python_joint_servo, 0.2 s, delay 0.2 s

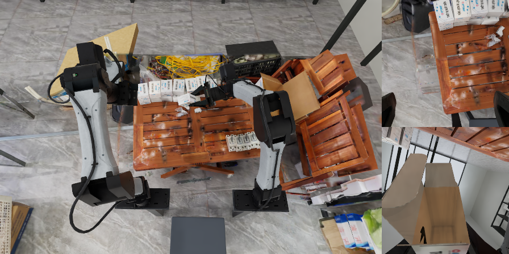R joints 16 119 82 -25 -75 99, 372 47 147, -16 96 -23, -92 -22 -31, 37. L joints 13 77 98 -85 5 12, 271 278 304, 44 0 -90, 0 -100 -1, 98. Camera -136 36 883, 46 1 -89, 2 -100 0
right.servo_j([0.284, 2.079, 1.428, -0.439, -1.308, 1.736])
right.gripper.move(0.037)
left.servo_j([0.230, 1.347, 1.711, -1.484, 0.096, 0.214])
left.gripper.move(0.098)

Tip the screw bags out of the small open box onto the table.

right.servo_j([0.315, 2.042, 1.444, -0.480, -1.183, 1.487])
right.gripper.move(0.033)
